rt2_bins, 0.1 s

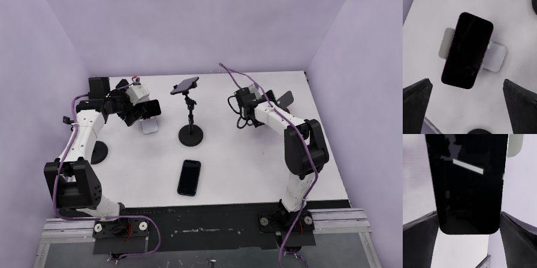R 400 -303 124, 51 -64 -58, 2 -66 75, 71. L 409 258 204, 62 -48 -63, -77 -52 -36, 87. Camera -185 7 963, 52 -1 -85, -3 -100 -1

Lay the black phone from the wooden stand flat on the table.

0 119 136 126 134 129 127 166 126 123 133 122 132 135 0
